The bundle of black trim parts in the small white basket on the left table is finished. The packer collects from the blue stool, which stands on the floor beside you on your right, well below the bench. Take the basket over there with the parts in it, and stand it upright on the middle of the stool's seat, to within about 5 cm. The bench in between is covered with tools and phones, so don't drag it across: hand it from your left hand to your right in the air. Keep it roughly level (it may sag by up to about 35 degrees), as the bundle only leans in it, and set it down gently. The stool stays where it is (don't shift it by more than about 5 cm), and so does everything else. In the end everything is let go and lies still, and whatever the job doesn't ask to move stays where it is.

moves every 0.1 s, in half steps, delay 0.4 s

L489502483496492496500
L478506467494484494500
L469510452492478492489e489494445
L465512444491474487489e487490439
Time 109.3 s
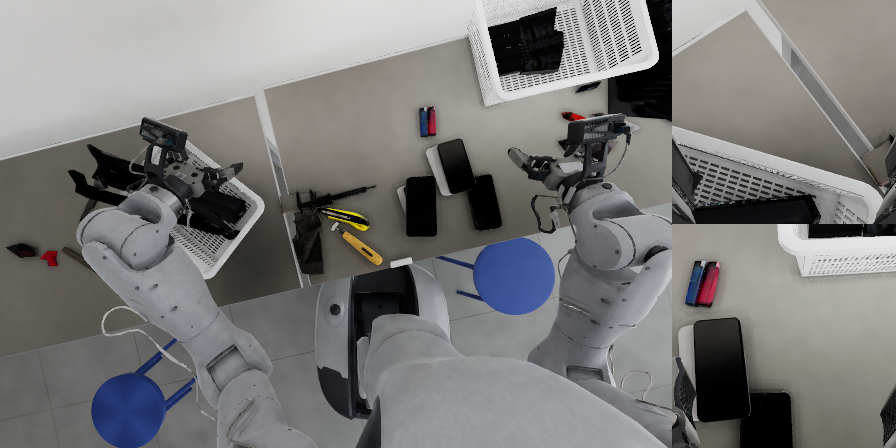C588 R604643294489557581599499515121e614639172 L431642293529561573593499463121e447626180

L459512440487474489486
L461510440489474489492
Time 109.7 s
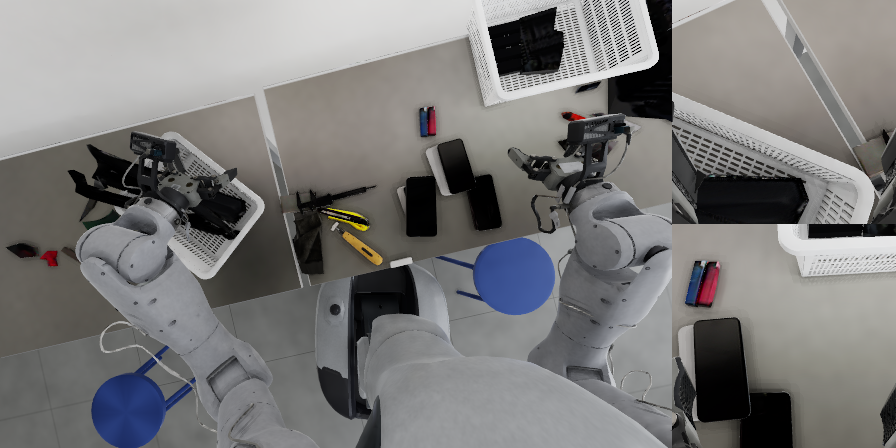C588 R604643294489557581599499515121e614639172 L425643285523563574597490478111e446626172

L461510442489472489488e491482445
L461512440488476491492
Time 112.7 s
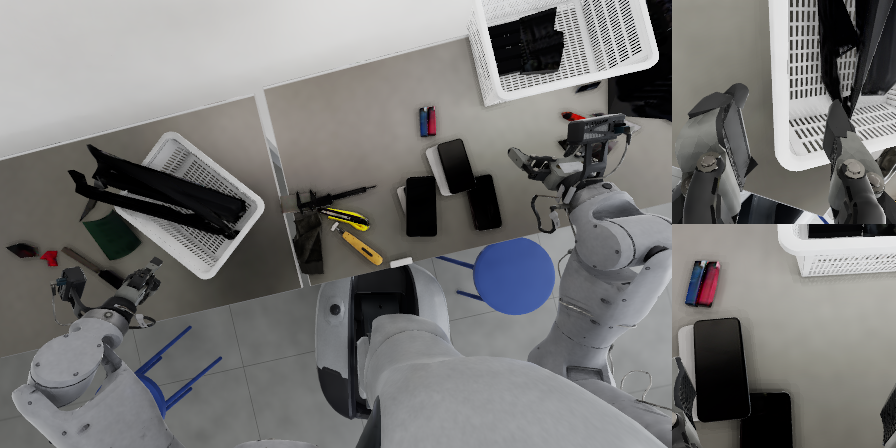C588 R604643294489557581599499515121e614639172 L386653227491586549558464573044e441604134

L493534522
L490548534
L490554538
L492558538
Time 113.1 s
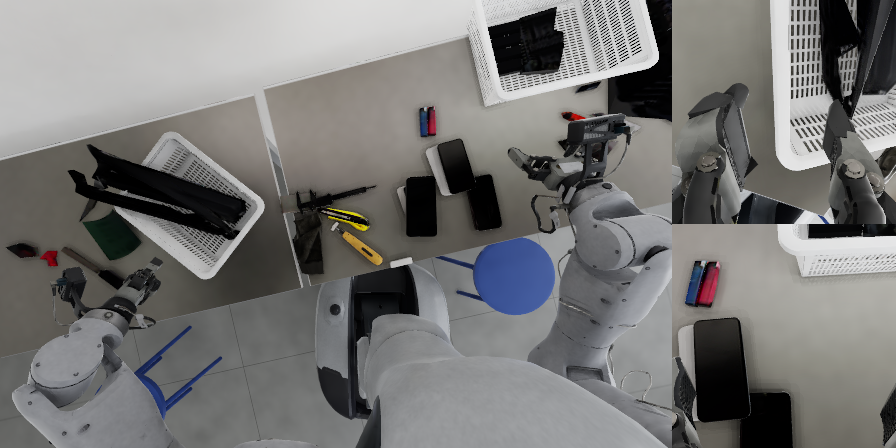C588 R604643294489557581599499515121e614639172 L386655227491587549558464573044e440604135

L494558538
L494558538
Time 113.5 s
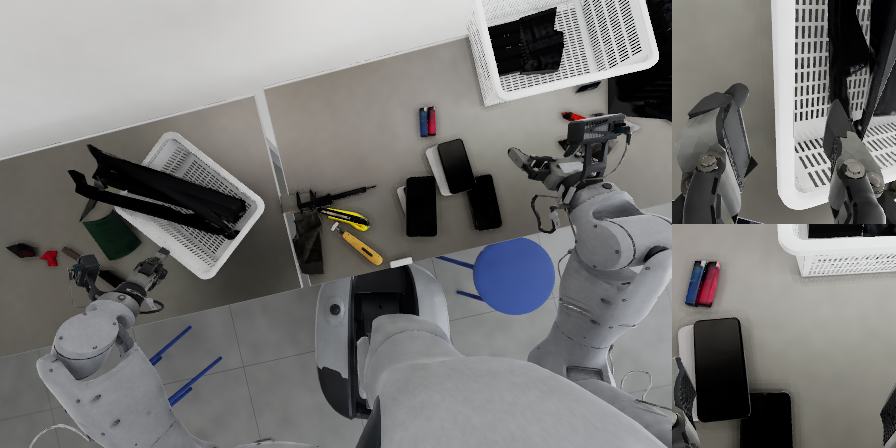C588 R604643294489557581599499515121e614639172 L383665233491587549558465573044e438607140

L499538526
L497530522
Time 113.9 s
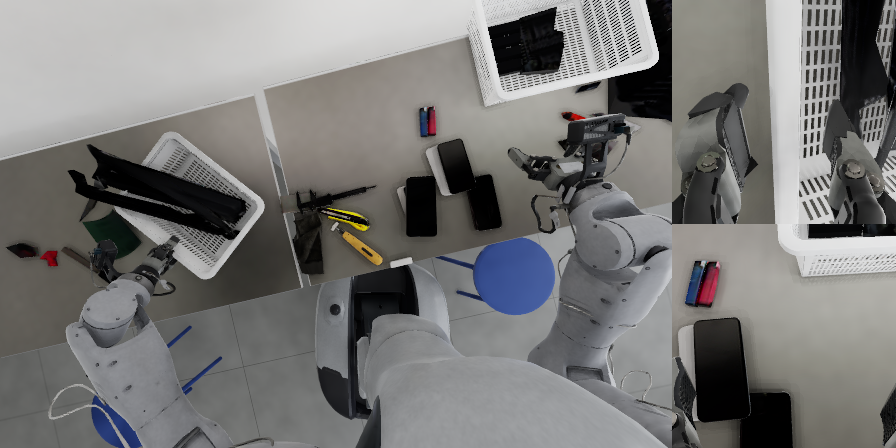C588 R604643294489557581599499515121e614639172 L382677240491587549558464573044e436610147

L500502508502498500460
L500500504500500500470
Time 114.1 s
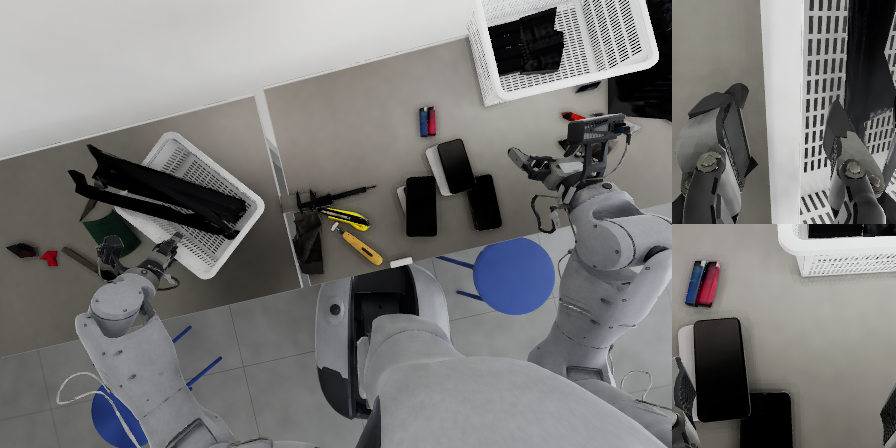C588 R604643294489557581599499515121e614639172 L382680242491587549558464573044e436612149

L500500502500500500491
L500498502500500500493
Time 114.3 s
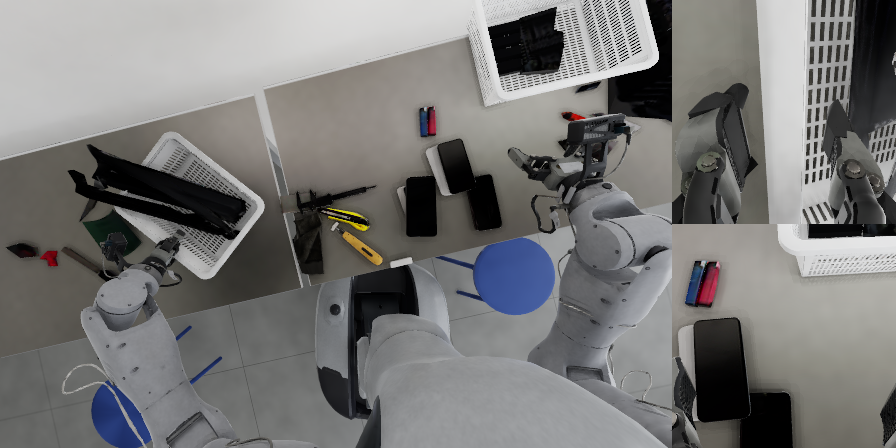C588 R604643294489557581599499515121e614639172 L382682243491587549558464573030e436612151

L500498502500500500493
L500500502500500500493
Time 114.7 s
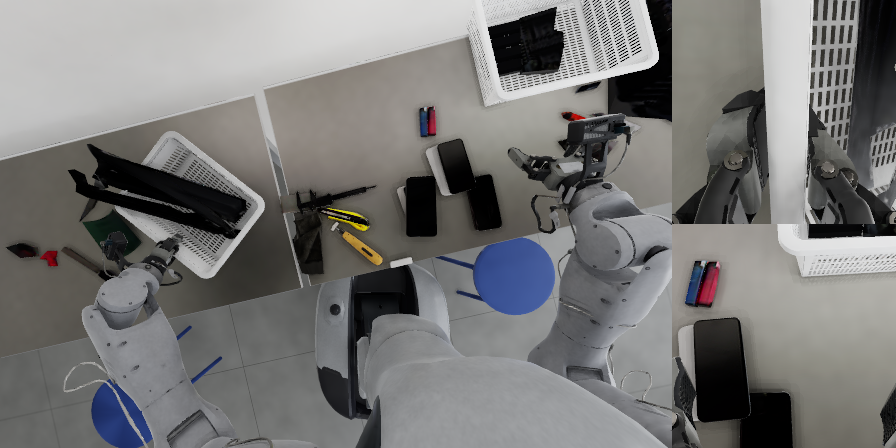C588 R604643294489557581599499515121e614639172 L382682243491587549557464574009e436612151

L508440504
L510424509
L511408511
L512400509
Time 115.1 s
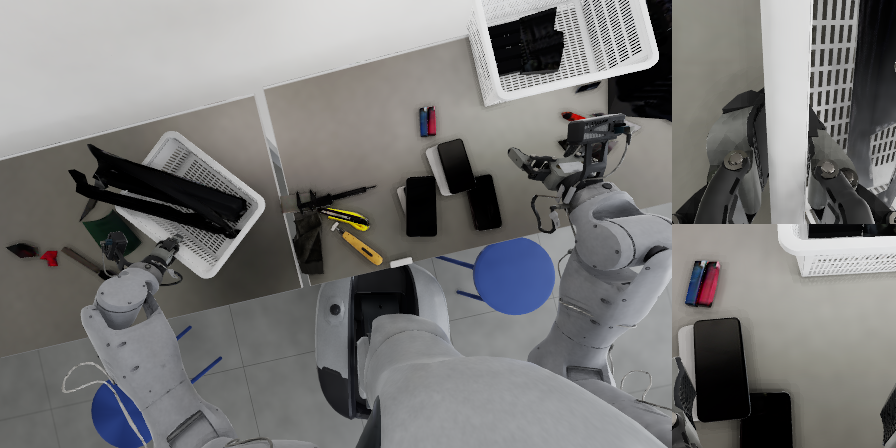C588 R604643294489557581599499515121e614639172 L383680243491587548557465574009e436612150

L508416508
L506434508
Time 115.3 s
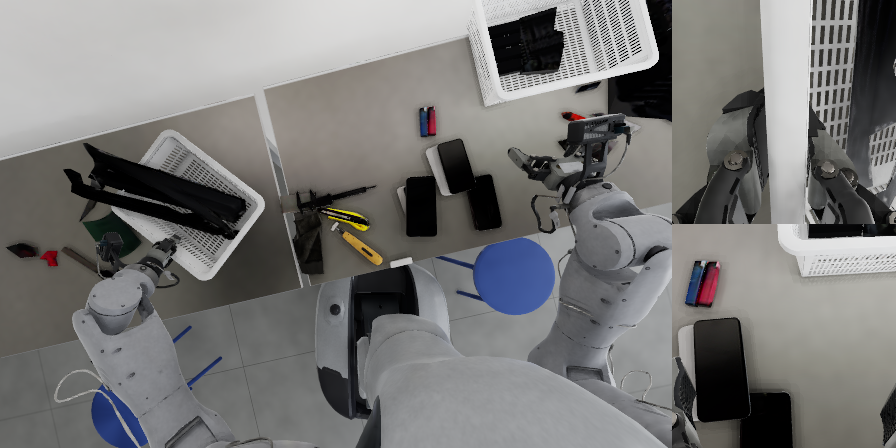C588 R604643294489557581599499515121e614639172 L384673243492587548556465575009e435610148

L504466504
L500484504
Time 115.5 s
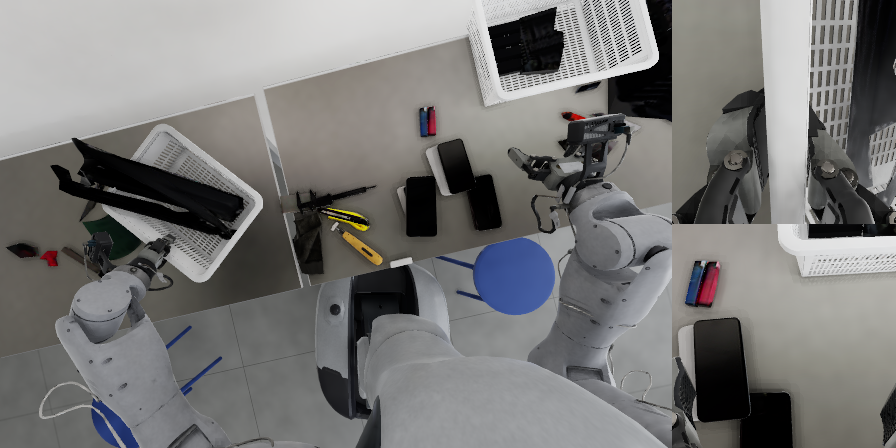C588 R604643294489557581599499515121e614639172 L386664243492587548556464575009e434608147

L498494502
L498492502
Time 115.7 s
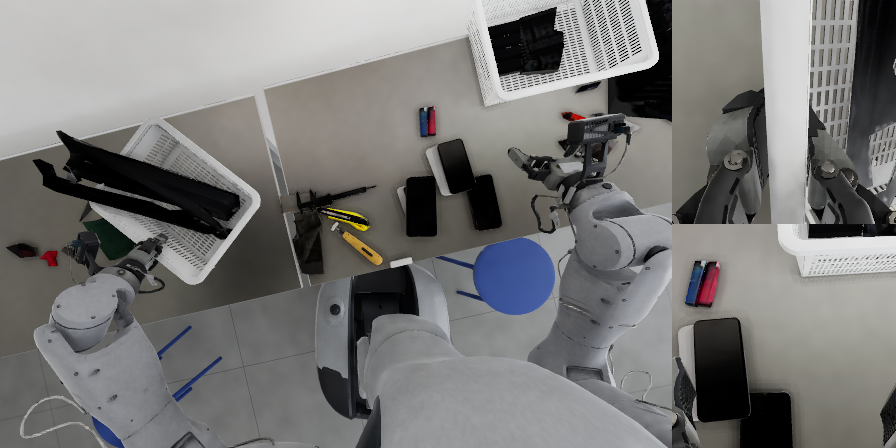C588 R604643294489557581599499515121e614639172 L387658244491587548557465574009e434607146

L498492502
L498492504
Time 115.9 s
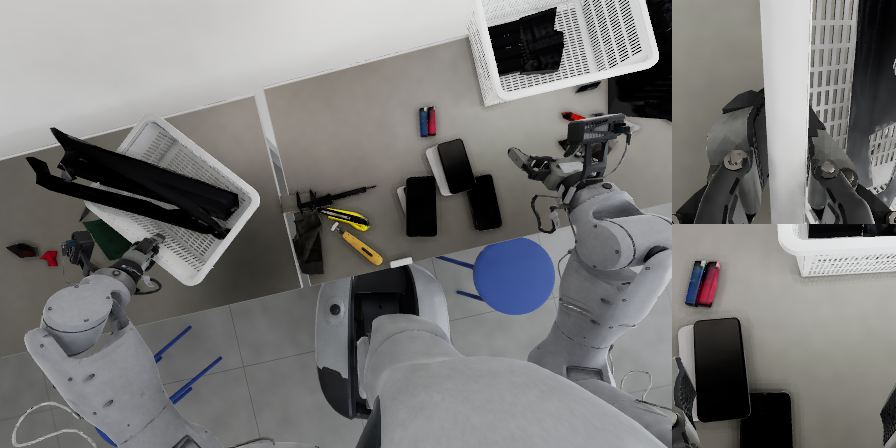C588 R604643294489557581599499515121e614639172 L387657244491587548557465574009e433607146

L500496502
L498496502
hold
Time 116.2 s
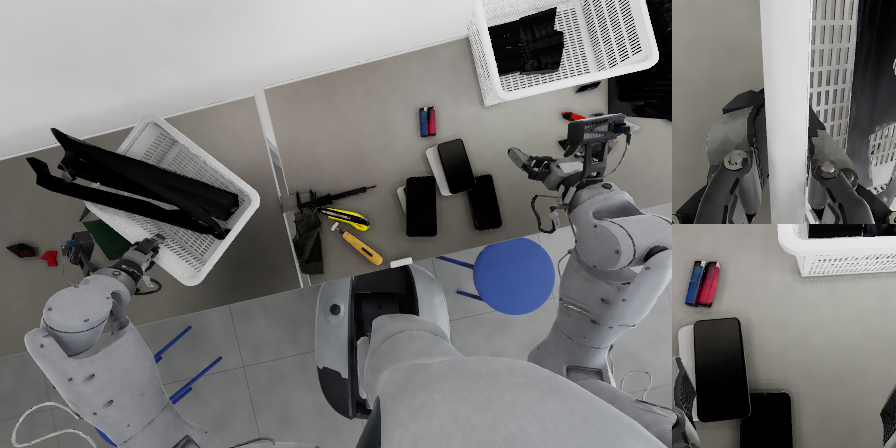C588 R604643294489557581599499515121e614639172 L387657244491587549557465574009e433607146

hold
hold
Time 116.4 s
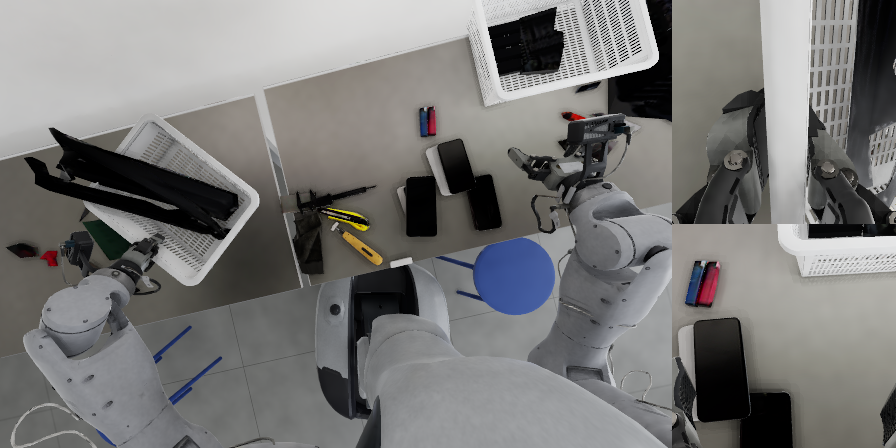C588 R604643294489557581599499515121e614639172 L387656244491587549557464574009e433607146

hold
R496498498498500502500 L520500503500504500493
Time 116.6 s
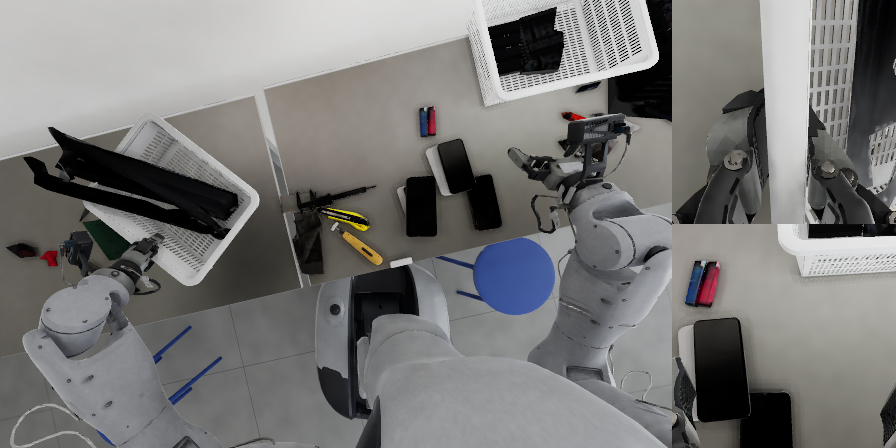C588 R604643294489557581599499515121e614639172 L387656244491587549557464574009e433606146

R492496496496500502500 L542500508500508500493
R486490493494498504493 L563504511500512498493
R480488491494498504493 L572506510500512498493
R478484491492498504490 L576504510500512498493
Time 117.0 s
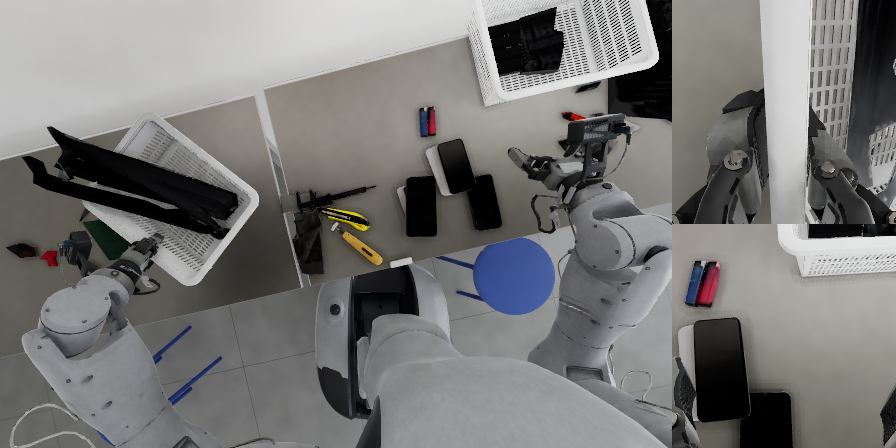C588 R604643294488558581599500515121e614639172 L387655245491587549558464573009e433606145

R477486489490498505494 L573504512500512500493
R477482489492498506491 L573504512500514500493
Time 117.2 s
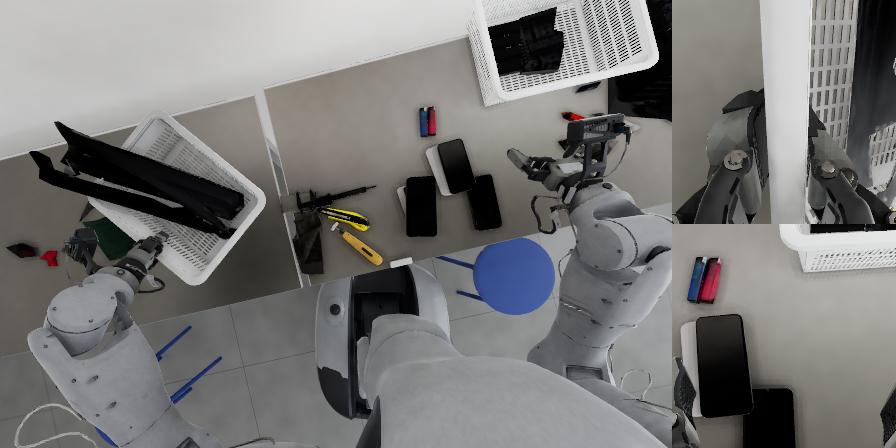C588 R603643293487560579599501515119e614639173 L393655246493586550561464571009e434607145

R475484489492498506494 L575504512500514498493
R475484489492498506491e519498521 L573504512500512498493
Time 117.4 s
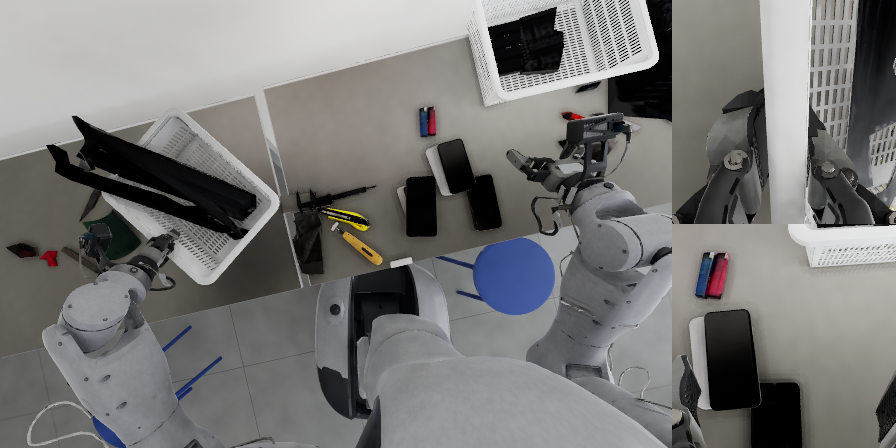C588 R601642292486563577599503515113e613639174 L401655247496586550564463568009e436607144

R475484489492498506494e527496524 L573502512500512500493
R481484489490496501491 L575502512500514500493
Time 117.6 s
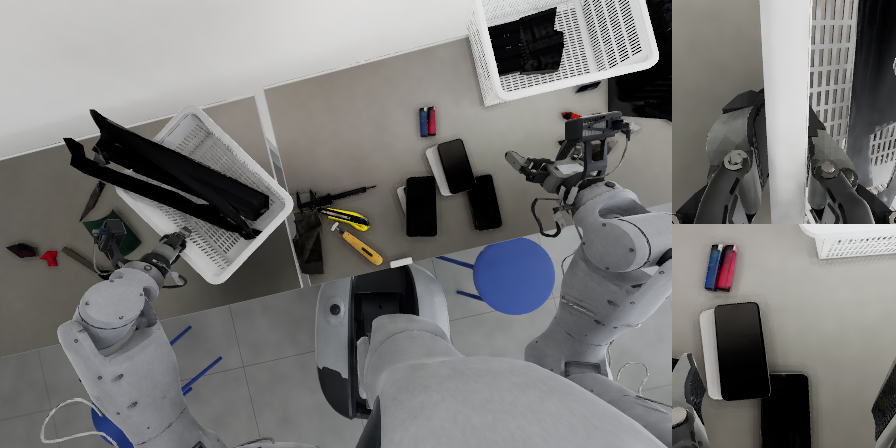C588 R599641290485565574599505516108e613639176 L408655249498586551567464565009e436608143

R479484489490498503494 L575504512500514498493
R477482489492498506491 L575504512500514498493
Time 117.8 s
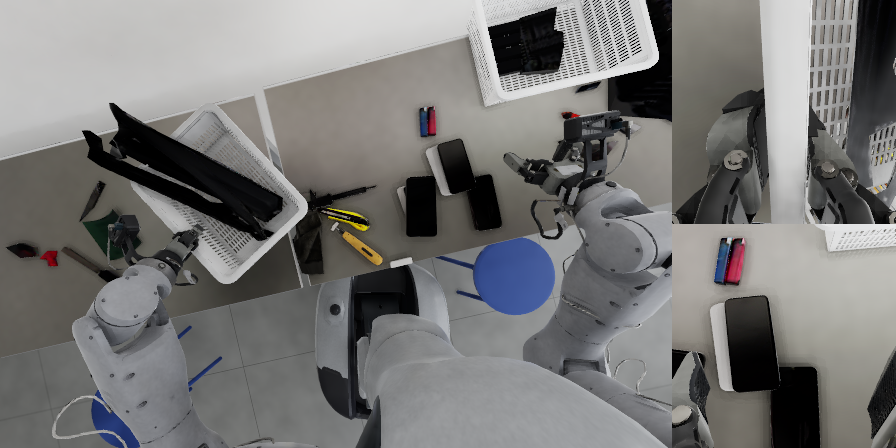C588 R596639289483568572598509516103e614639178 L415656250501586551570463562009e437608143

R475484489492498506494e593472529 L575500514500514498493
R483486489492498502491 L575498516500514498493
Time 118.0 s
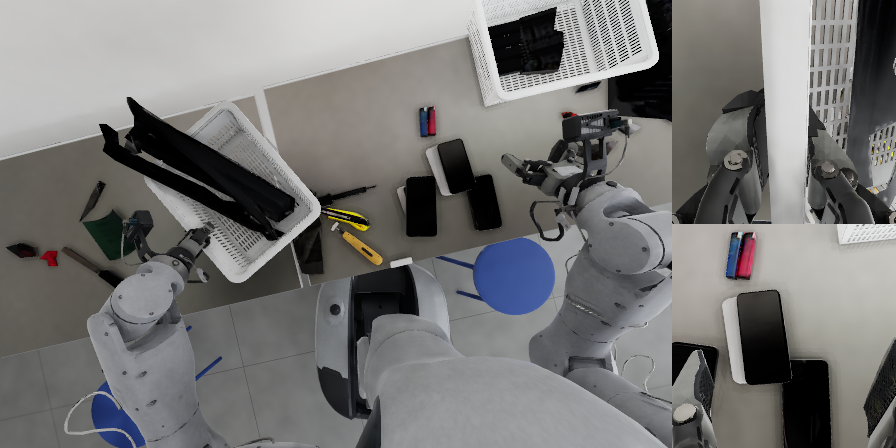C588 R594639287481571568598510516098e615639181 L422655252503586551573463558009e437608142

R491488489492496498494 L573498516500514500493
R483488487490496499491e592448541 L575498516502514500493
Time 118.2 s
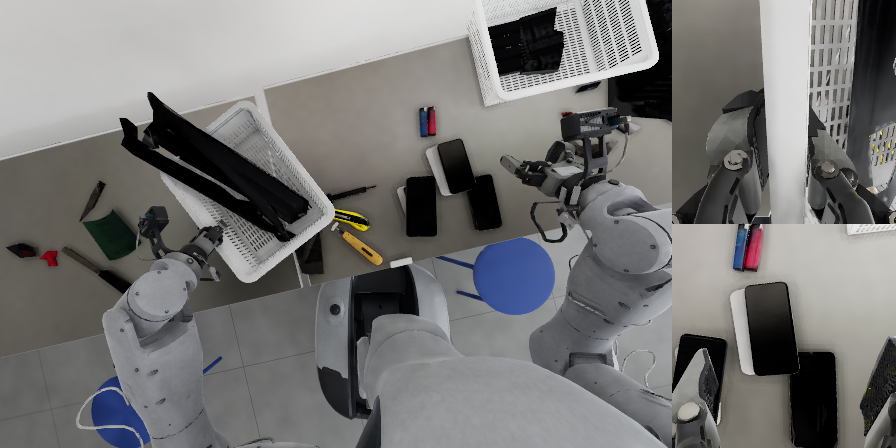C588 R591637286479572566598514516093e619638184 L430656253506586550575463555009e437608143

R485486487490496499494e584444543 L577498516502514500493
R489486489492496500491 L575498516500514498493
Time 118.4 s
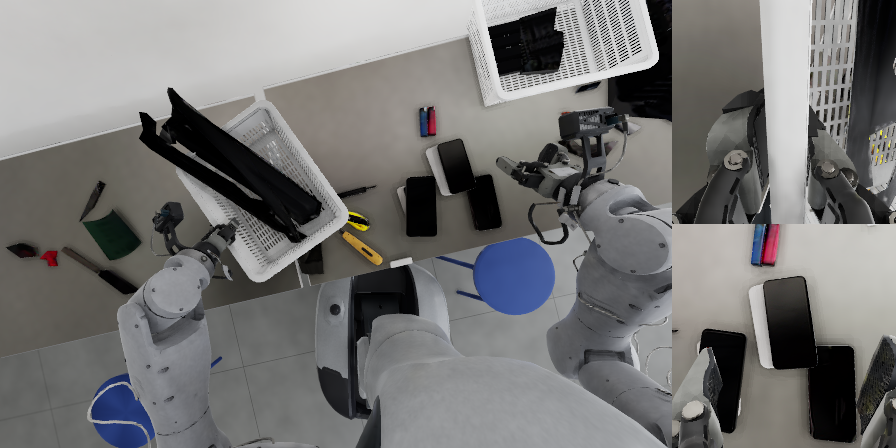C588 R589636285477574563597517516088e627635187 L437656254509586550577463552009e437609144

R486486491492498502494 L575498516502514498493
R481488489490498501491e544454536 L575498516502514500493
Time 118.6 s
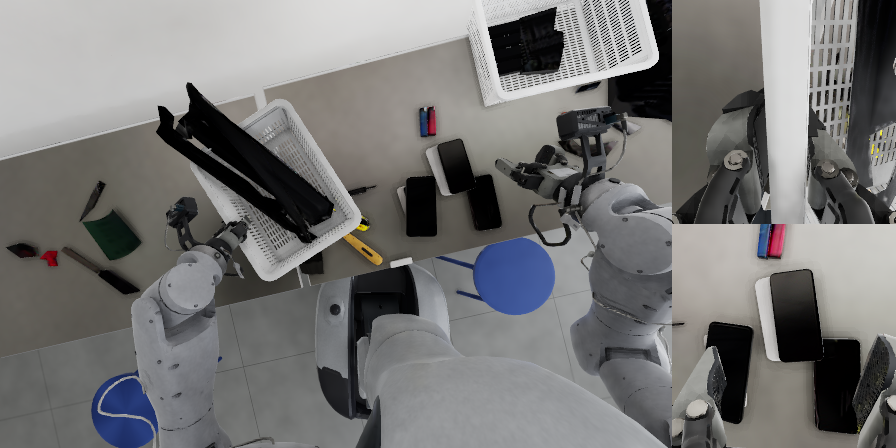C588 R586635283475577559597520516083e636630191 L444656255511586549580463548009e436609145

R485488489490498501494e540452536 L577498514500514500493
R486486491492498502491 L575496516502514498493e504522534
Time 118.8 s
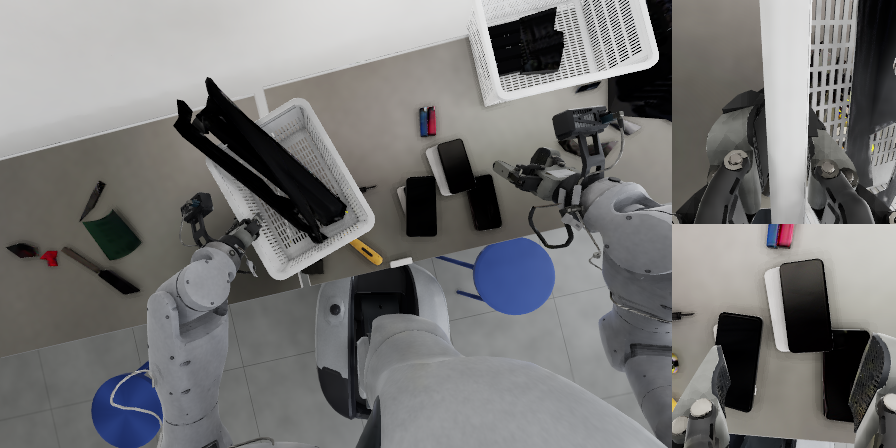C588 R585633282474578556597520516078e642626194 L451656257513586549582463544009e435610147

R484486491492498502494 L575496516502516498493e510526535
R481488487490498503491e520462529 L579496516502514498493
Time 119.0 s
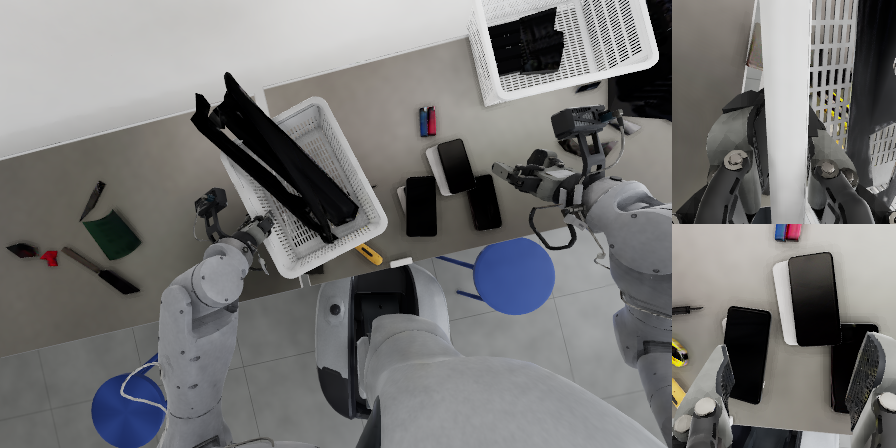C588 R582632280472580553596523516073e646622198 L459656258515586548583462541009e434610150

R483488489490498503494 L579496516502514498493
R484488491492498502491 L577496514502514498493
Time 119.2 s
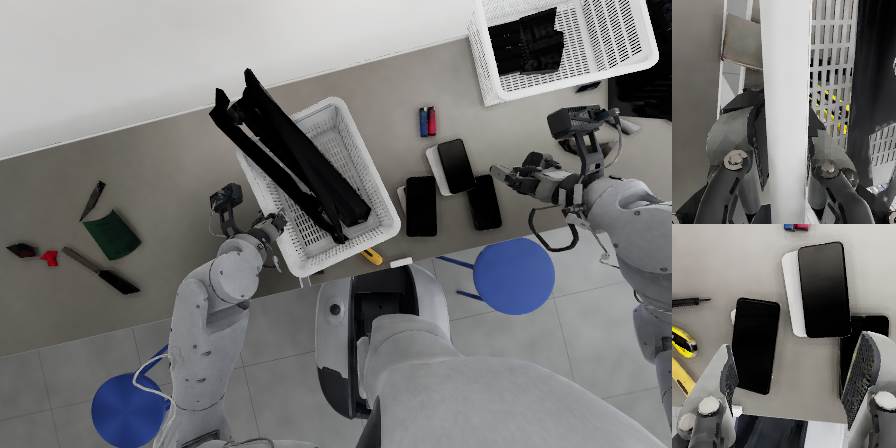C588 R580631279471582550596525516068e649618201 L465656260517586548585463536009e434612153

R481488489490498503494 L575496514500514498493
R481488489490500503491 L577496516500514498493
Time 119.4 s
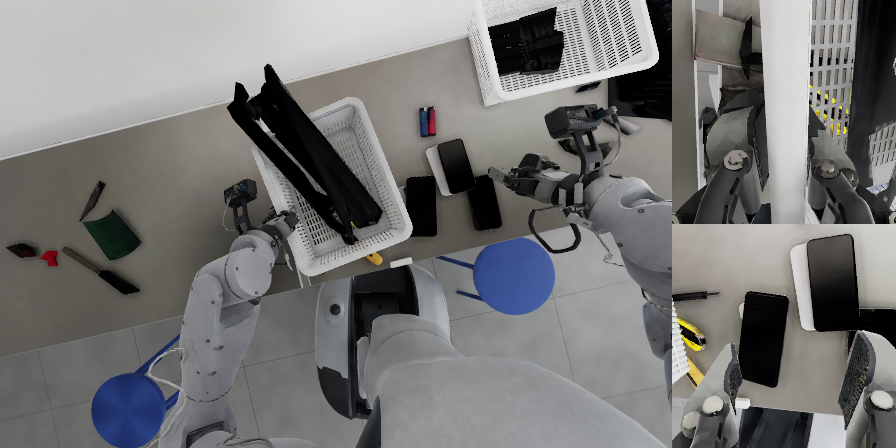C588 R578630277468583546595527516063e650615204 L473656261520586547587462532009e435614157

R484488491492500504494 L571496516502514500493e523528547
R490492493 L547496511502510500493e525524525
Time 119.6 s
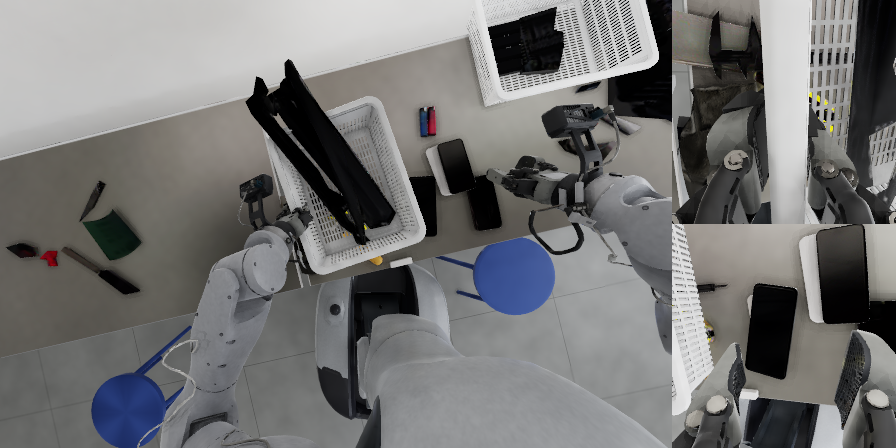C588 R576629276467584543594529515058e651612207 L480656262522586546588462528009e435616162

R492494496496500502495e511474513 L546496509500508496493
R490496493494498502495e513470515 L541498510500506498493
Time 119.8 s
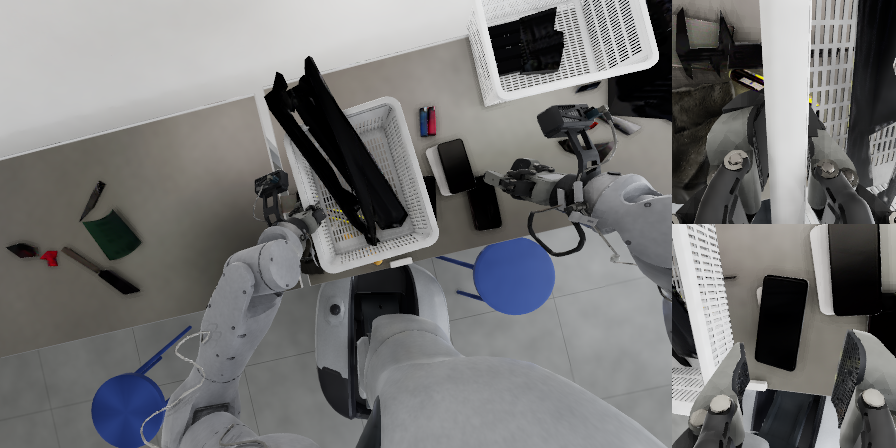C588 R573628274466585539594531514053e652610209 L488656264525586545589462524009e436618166

R498494500 L544498508500506498493
R498496500498500500500 L536498506500506498493
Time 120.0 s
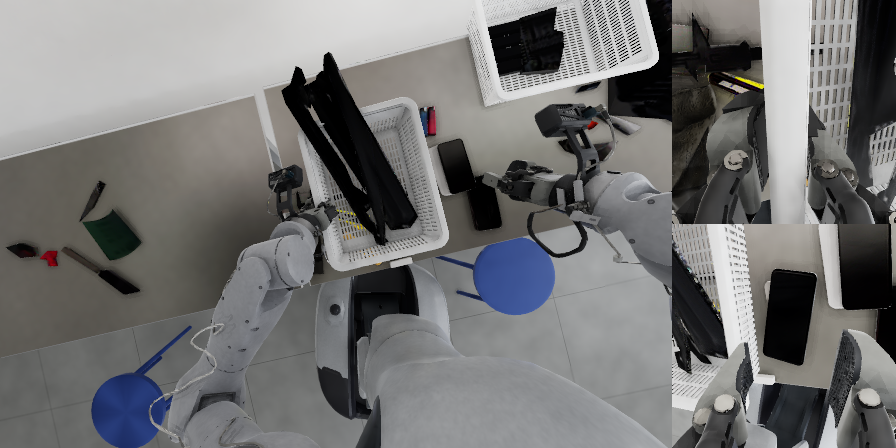C588 R572627274465586538594532514050e653608211 L493656265526586544590462520009e437619170

R496498498 L530498506
R496498498496500502500e508482506 L524498505502504500493
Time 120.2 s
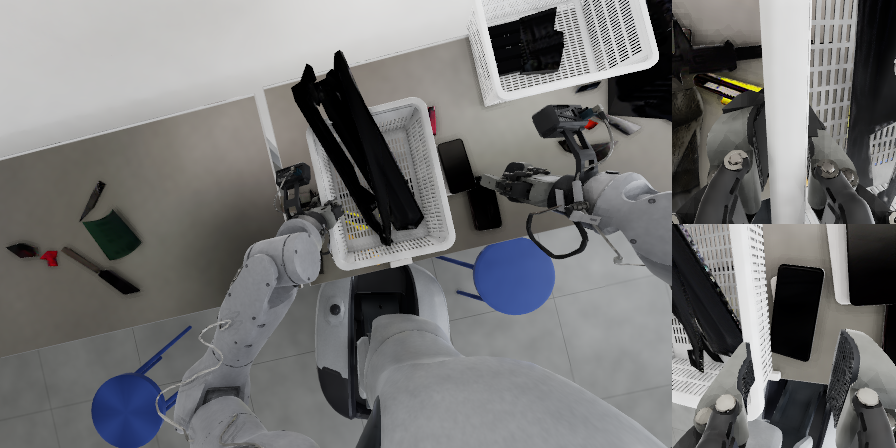C588 R571626272463586535593534514047e653605212 L496656265528586543590462518009e439621172

R496498498e506486506 L522498505
R502498502 L522498503
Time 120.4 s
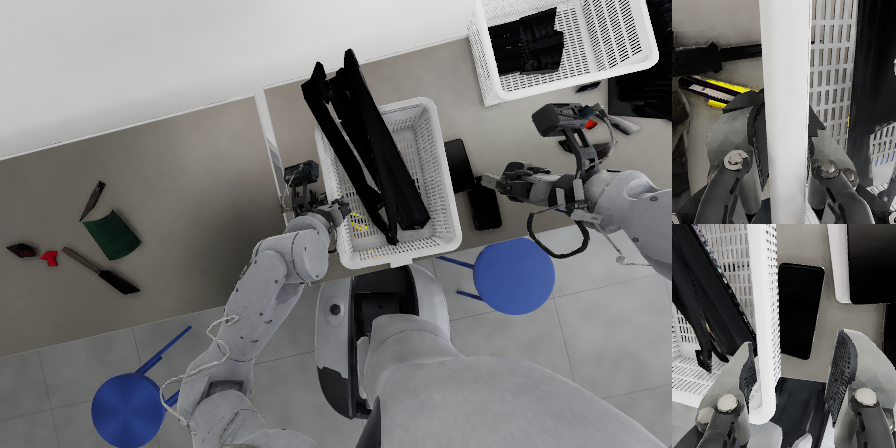C588 R571626273464586535593534514046e654604213 L500656266529586543591461516009e439621174

L522498503500502498493
R496498498 L522498503
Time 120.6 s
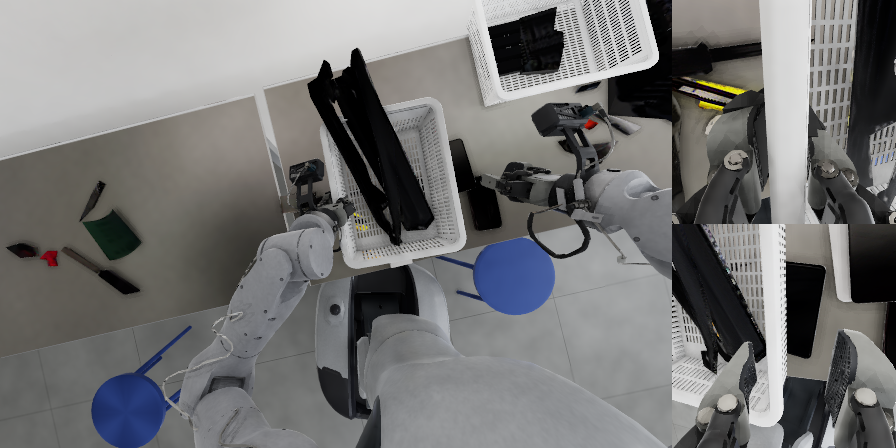C588 R569626272462586533593535514046e654603213 L501656266529586543591462515009e440622176

R496498498498500500500 L518498503500504498493
R496498498 L512496503
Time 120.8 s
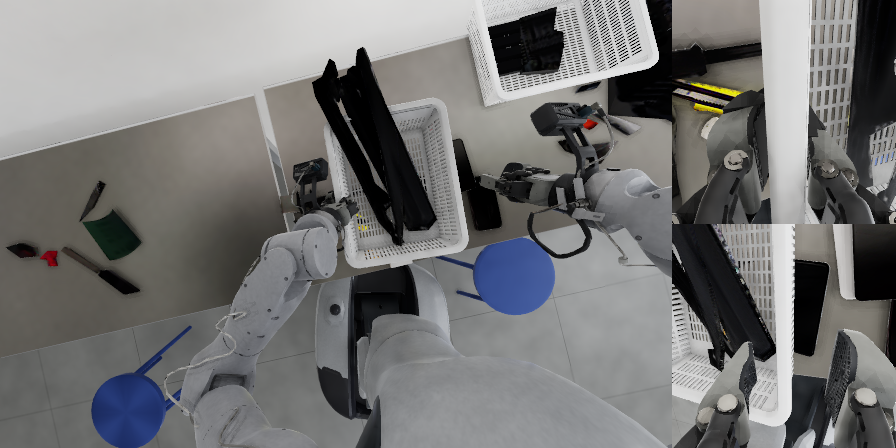C588 R570625272463587533593535513046e654602213 L503656267529586543591462515009e440622177

L508498500e512508501
L508498500e512508499
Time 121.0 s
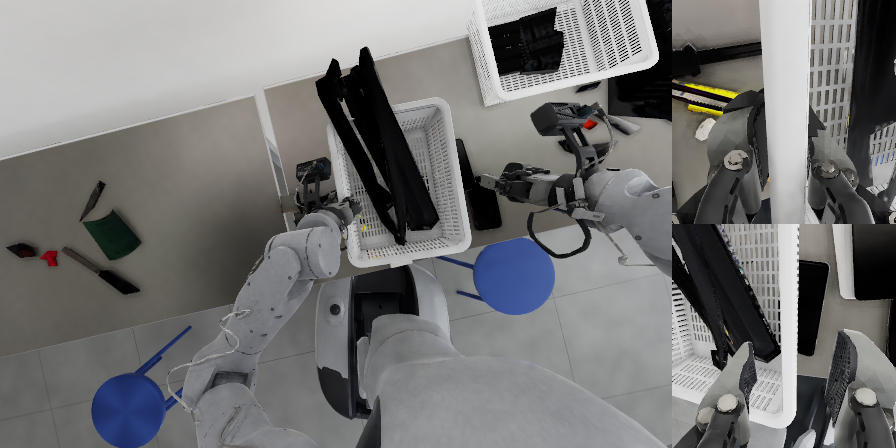C588 R570625272463587533593534513046e654603214 L505656267530586542591461514009e441623178

L506498500
L504500500
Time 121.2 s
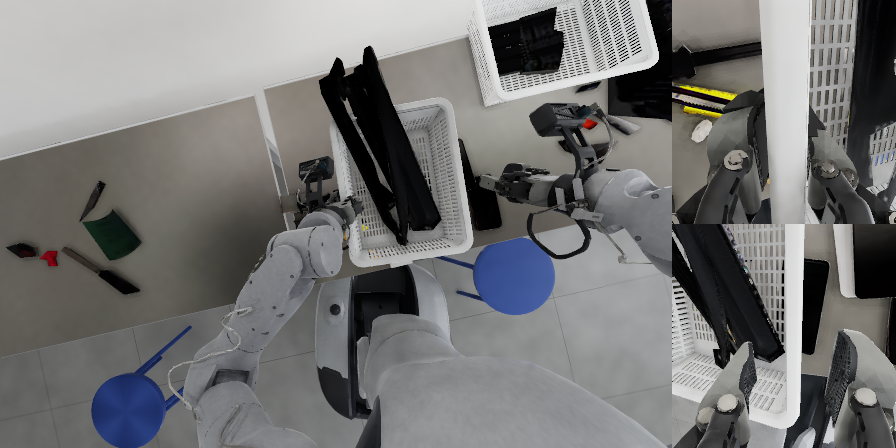C588 R569625272463587533593535513046e653603214 L505656267530585542591461513009e441623178

L504500500
hold
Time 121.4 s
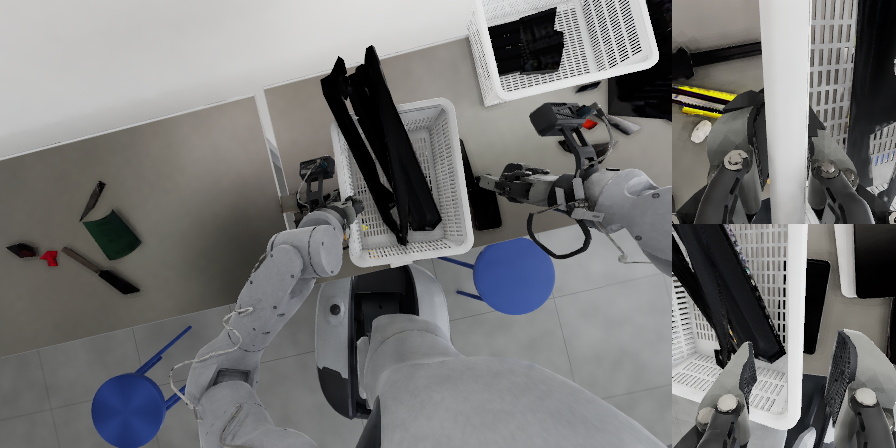C588 R569625272463587533593535513046e653604214 L505656267530585542591461513009e442623178

hold
hold
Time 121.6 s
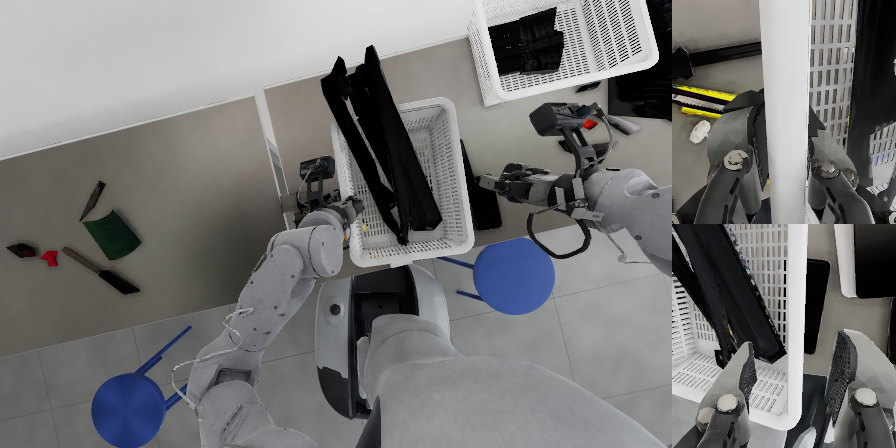C588 R569625272463587533593535513046e653604214 L506656267531585542591461513009e442624178

hold
R496516502
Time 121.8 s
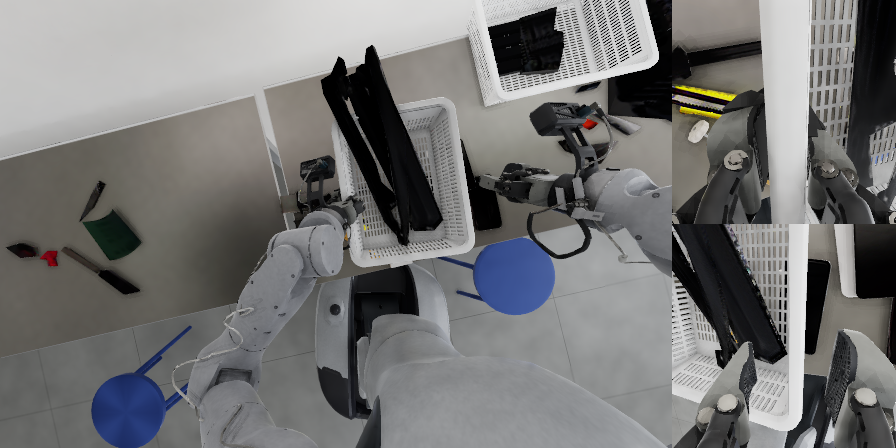C588 R569625272463587532593535513046e653604214 L506656267531585542591461513009e442624178

R490532505
R484550505498500502500
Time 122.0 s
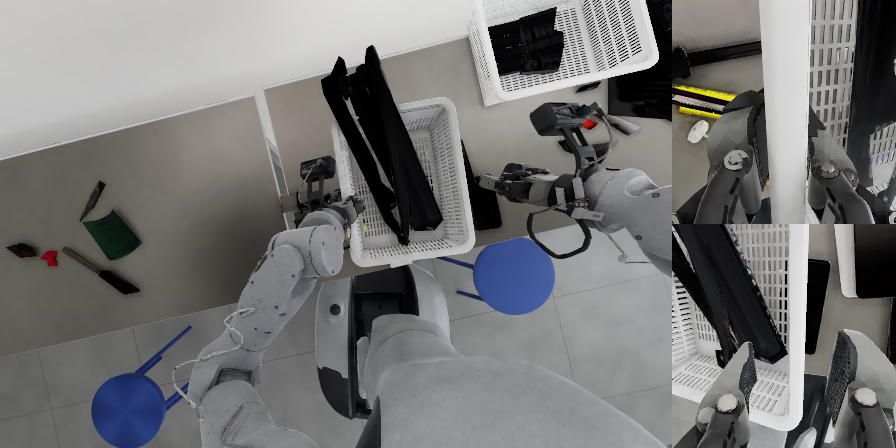C588 R569625272463587532593535513046e653604214 L506656267531585542591461513009e443624178

R482558507e496512494
R480562507496502502500e494508498
R483560511
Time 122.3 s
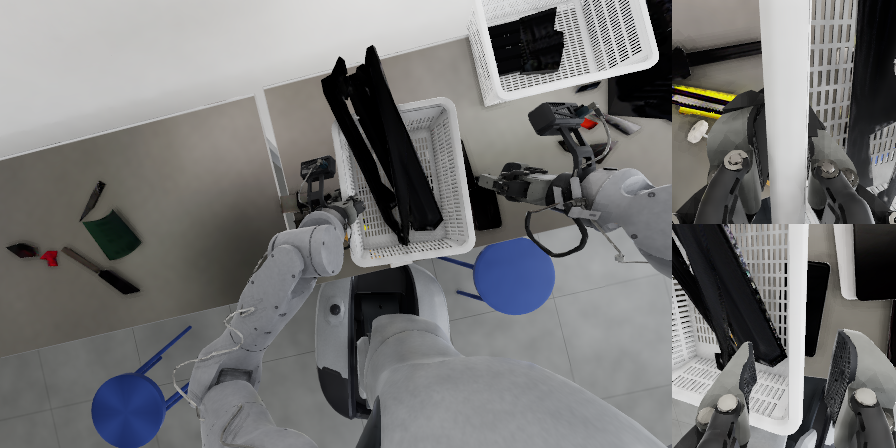C588 R569628273463587533593535513046e652605213 L506656267531585542591461513009e443624178

R477556513
R475554513
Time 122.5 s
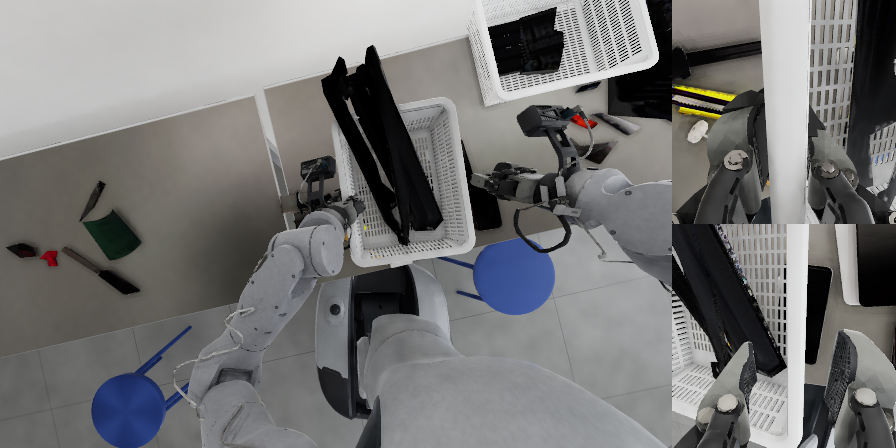C588 R566633274462586533592536512046e652607213 L506656267531585542591461513009e443624178

R484534507
R486528505
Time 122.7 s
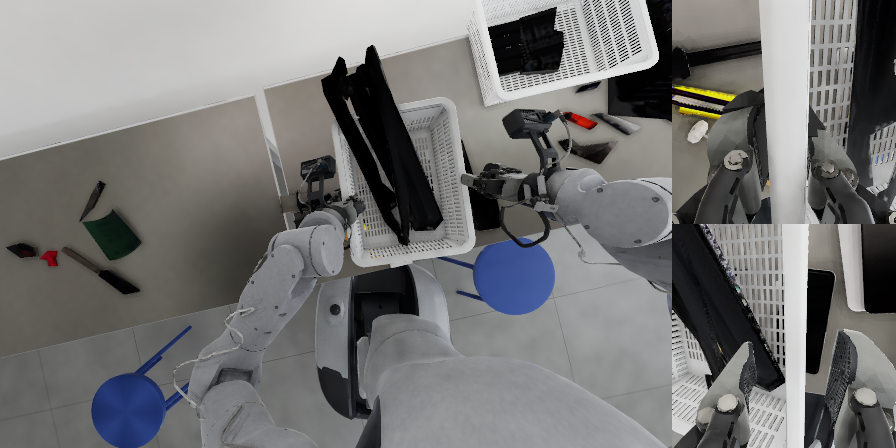C588 R565639275462587533593536511046e650608213 L506656267531585542591461513009e443624178

R487528509
R486530507
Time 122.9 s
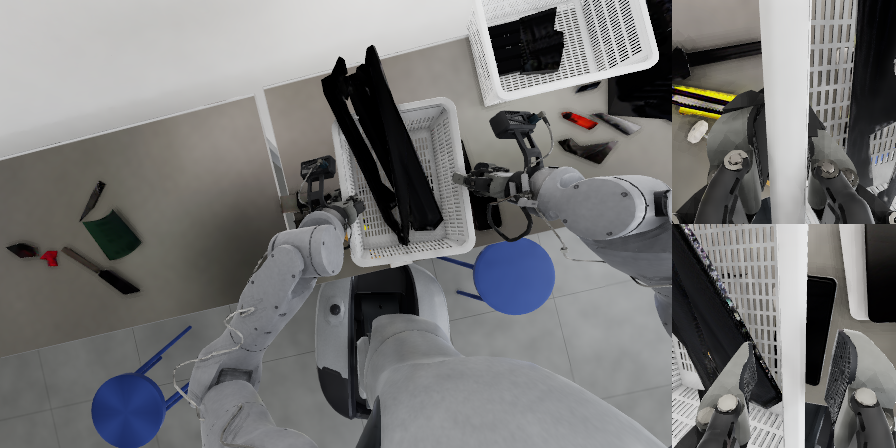C588 R563644277462587533593536511046e648611213 L506656267531585542591461513009e443624178

R488524505
R492514502
